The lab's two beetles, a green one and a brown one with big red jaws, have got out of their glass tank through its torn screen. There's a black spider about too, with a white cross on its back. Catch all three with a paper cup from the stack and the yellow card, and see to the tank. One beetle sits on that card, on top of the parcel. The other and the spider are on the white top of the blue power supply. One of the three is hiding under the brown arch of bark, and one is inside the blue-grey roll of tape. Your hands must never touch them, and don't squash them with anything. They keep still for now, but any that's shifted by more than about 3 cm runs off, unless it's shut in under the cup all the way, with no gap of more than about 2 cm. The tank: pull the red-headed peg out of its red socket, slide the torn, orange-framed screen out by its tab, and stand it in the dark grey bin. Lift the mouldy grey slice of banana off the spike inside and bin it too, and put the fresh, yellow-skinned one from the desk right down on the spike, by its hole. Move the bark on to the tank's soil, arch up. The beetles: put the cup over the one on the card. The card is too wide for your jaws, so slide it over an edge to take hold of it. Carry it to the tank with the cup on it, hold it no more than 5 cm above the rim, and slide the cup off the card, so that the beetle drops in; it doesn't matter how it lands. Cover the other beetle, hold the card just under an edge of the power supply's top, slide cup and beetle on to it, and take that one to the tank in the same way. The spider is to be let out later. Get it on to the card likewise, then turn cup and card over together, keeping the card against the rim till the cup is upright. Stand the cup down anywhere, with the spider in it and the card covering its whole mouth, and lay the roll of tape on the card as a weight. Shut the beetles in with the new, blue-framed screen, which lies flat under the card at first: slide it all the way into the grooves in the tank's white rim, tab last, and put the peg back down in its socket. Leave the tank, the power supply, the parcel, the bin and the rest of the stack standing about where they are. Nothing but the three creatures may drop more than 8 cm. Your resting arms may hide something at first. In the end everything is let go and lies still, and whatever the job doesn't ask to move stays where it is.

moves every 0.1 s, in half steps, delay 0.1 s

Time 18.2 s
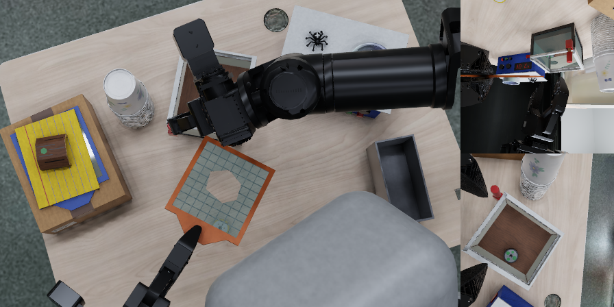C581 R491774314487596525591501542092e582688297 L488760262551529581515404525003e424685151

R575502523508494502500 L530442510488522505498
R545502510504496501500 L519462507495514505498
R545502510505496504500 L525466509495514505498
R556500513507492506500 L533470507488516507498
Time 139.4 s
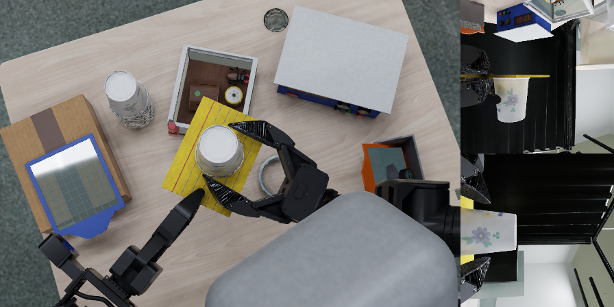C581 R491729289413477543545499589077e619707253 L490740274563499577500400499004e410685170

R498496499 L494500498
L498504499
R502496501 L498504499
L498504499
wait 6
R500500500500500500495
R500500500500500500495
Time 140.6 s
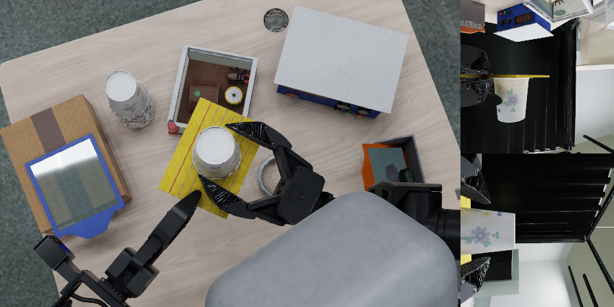C581 R491728289414474544546500589077e617709252 L489740274563500577500400499004e409683170

R500500500500500500492
R500500500500500500492
R500500500500500500492
R500500500500500500492
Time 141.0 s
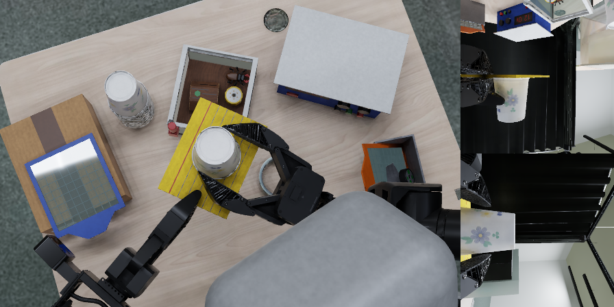C581 R491728289414474544546500589069e617709252 L489740274563500577500400499004e409683170

R500500500500500500492
R500500500500500500492
R500500500500500500492
R500500500500500500495
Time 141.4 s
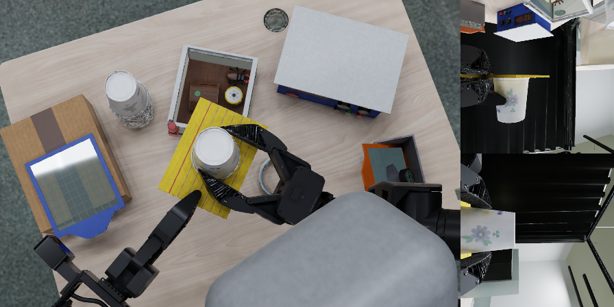C581 R491728289414474544546500589064e617709252 L489740274563500577500400499004e409683170

R500500500500500500506
hold
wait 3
R501500498506496502500 L497502503506506502497
R499500496514492502500 L494506507512512501497
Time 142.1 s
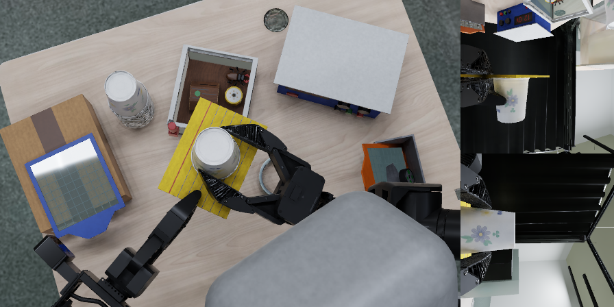C581 R491728289414473544545500589064e617709252 L489740274564499577500400499004e409684170

R497504495523486500500 L491506512522516504497
R497500497527484501500 L490510514526518505497
R498504499529484500500 L488510520527518507497
R497504497531482500500 L488510522530520510497
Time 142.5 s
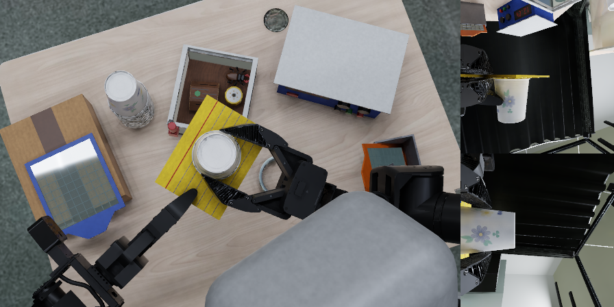C581 R491727287411466530536486592064e614710255 L487742275573490568502401483004e411689175

R499504498534482499500 L488506522530520510497
R496504499534484497500 L487506523528520510497
R496506501532484496500 L492504523530520512497
R496504499532484496500 L491502525530520512497
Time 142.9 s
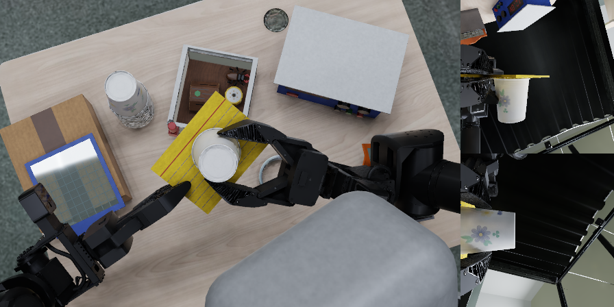C581 R491727285408462510524465590064e609710261 L485743278583484553506408462004e413695183

R498506499533486494500 L492498523527520514497
R498504499533486494500 L491498525529518516497
R498504499533486493500 L492494523529518516497
R498502501533486493500 L494494523529518516497
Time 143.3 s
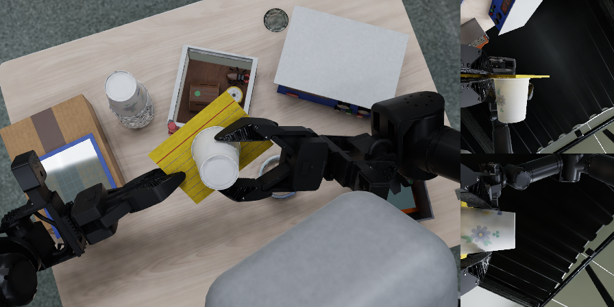C581 R491728284407465491513444582064e606709267 L483743282592484537509419443004e414699192

R499504502533486493500 L494492521529516516497
R499506502534486491500 L494490521528516518497
R499506502534488491500 L495488519528516520497
R499502502534490491500 L495486519530514521497e502500523
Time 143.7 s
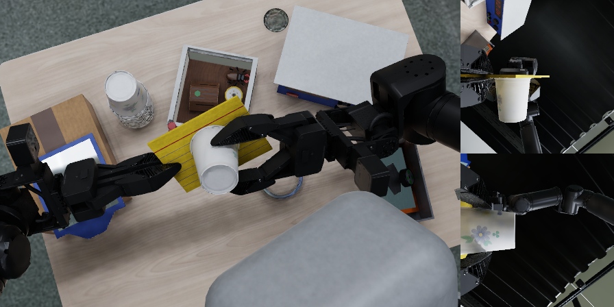C581 R491730283407475474501426567064e605705273 L481743285597491523511433426004e414699199

R498504499534490491500 L496486515530512521497e500500516
R500504500534490489500 L497480518530512521497
R500504500534490489500 L498478516529512523497
R500502500534492489500 L498476514529512523497
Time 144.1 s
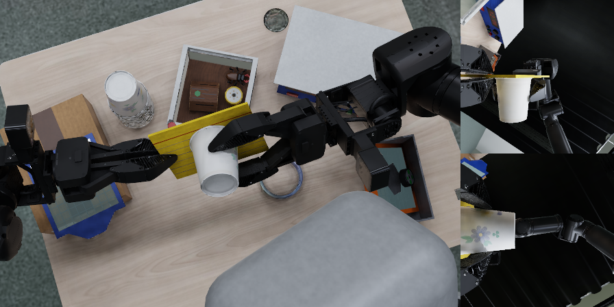C581 R491731282408490463490413548064e608701277 L480741288599503513513451414004e413698203

R499504502534494489500 L499478510529510523497
R500504500535494487500 L499476510529508524497
R499504502533494486500 L500478506529508524497
R499502502533494486500 L501474504529508524497
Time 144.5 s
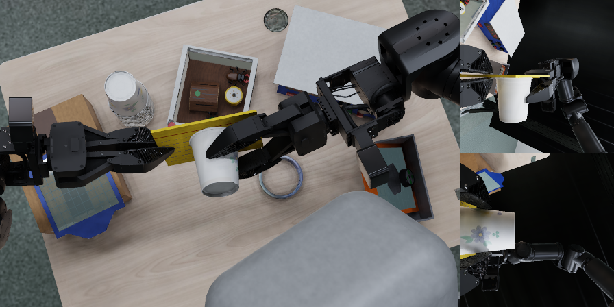C581 R491733281410508458480405525064e612697279 L479738290598518509514472405004e410694203

R499504502535496487500 L503476503529506524497
R501504502535498487500 L504474501528506526497
R501506502535498487500 L505474497528504526497
R499506504535500487500 L505474497529502524497
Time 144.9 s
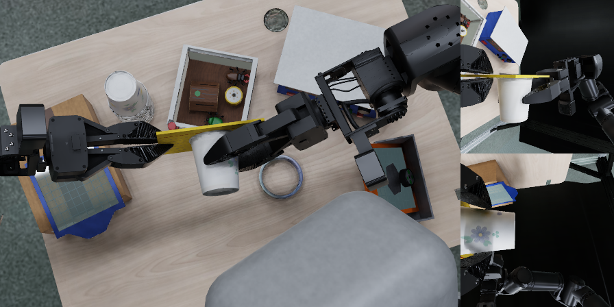C581 R491734282413527460470405501064e617692280 L479734291593535512515494401004e406688201

R499502502533500486500 L506478493529502524497e483470470
R502502501533500486500 L507480489528500526497
R501504502534502489500e518496486 L509478488526498526497
R499504502532504488500e517500484 L509482484526498526497
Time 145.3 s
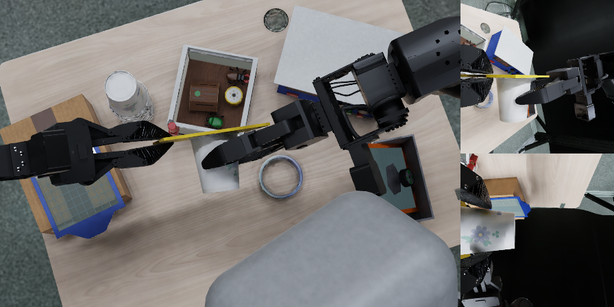C581 R492736283417547471459412476064e622689278 L479729291584550523515520403004e401680194

R498504501533504493500 L509486484530500519497
R498502501535502499500 L507490481532500513497
R499504502537500502500 L507496481533500509497
R502504501536500504500 L506498479533502507497
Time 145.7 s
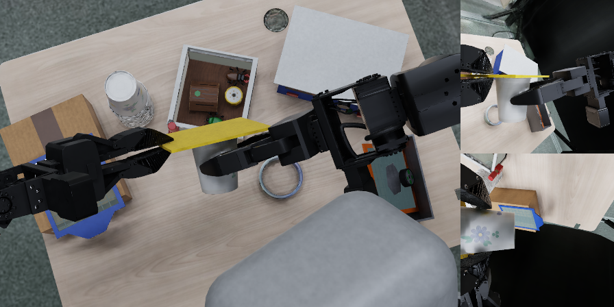C581 R491737284418555484456421458064e625689275 L480727290578552536513542410004e398671189

R499502502536500506500 L505500481534502505497
R500502500536500506500 L505502481534502505497
R498502499536500506500 L505504481534502505497
R499504498534500505500 L506506479532502505497
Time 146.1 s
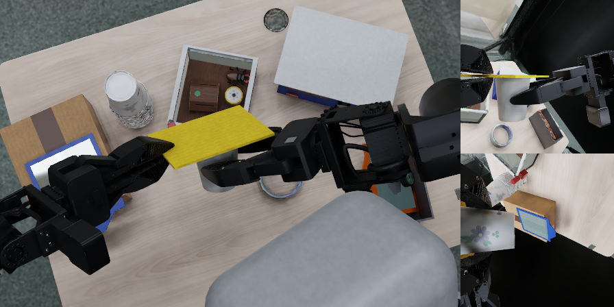C581 R491738285416554500458434437064e629689271 L480725288575543549511566425004e397665185

R498504499534500505500 L506508479532502505497
R500502500536500506500 L505508481534502505497
R500502500536500506500 L505510481532500505497
R498504499534500505500 L503512480531500507497
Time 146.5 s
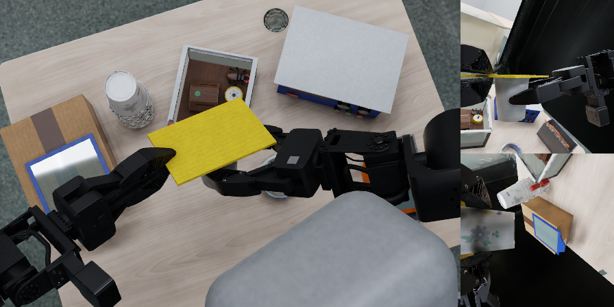C581 R491738287414549514460452422064e631689267 L481725286574531559508584446004e397663183

R498502499534500505500 L503514482533500507497
R498500499536500506500 L504512485534500505497
R498500499536500506500 L504514485532500505497
R498502501534500505500 L502516486532500505497
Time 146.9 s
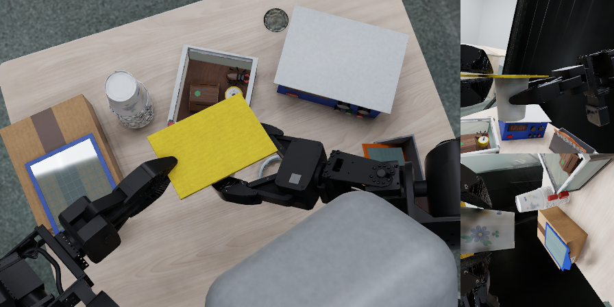C581 R491738288412540526462474411064e632691262 L481725283573517566504595470004e398665182

R498502501531500507500 L501516488532500505497
R497500503531500507500 L501516488529500506497
R498500501526500505500 L501514490524500504497
R498500501520500503500 L502514494518498503497e516532486
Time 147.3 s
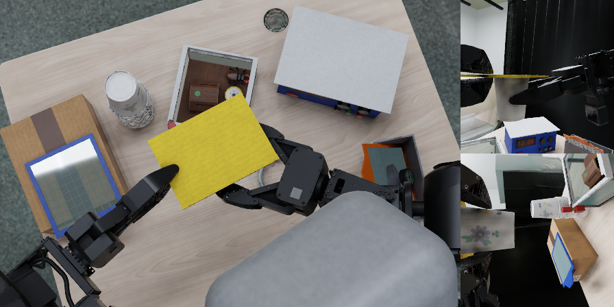C581 R491738289411529534463495407064e632693259 L482726281573504568501600494004e400670180

R498500501510500503500 L501512496508498502497e512522487
R496498501 L498506499
R496496501 L498504499
R496496499 L500504500
